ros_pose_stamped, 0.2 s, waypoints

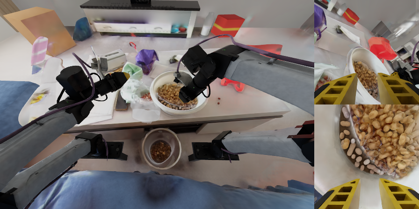R 219 -136 587, 21 16 -96, 65 -76 1, 25. L 268 141 672, 68 -72 -10, -46 -53 71, 27. Camera -81 -5 980, 55 1 -84, 1 -100 -1
right_pose: {position: {x: 0.2186, y: -0.1357, z: 0.5874}, orientation: {x: -0.929, y: -0.343, z: -0.129, w: 0.040}}
right_gripper: {position: 0.0250}
left_pose: {position: {x: 0.2680, y: 0.1410, z: 0.6717}, orientation: {x: 0.742, y: -0.007, z: 0.466, w: 0.482}}
left_gripper: {position: 0.0273}

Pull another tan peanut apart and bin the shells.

right_pose: {position: {x: 0.3046, y: -0.1584, z: 0.5625}, orientation: {x: -0.944, y: -0.264, z: -0.189, w: 0.051}}
right_gripper: {position: 0.0260}
left_pose: {position: {x: 0.2678, y: 0.1409, z: 0.6711}, orientation: {x: 0.742, y: -0.008, z: 0.465, w: 0.483}}
left_gripper: {position: 0.0277}
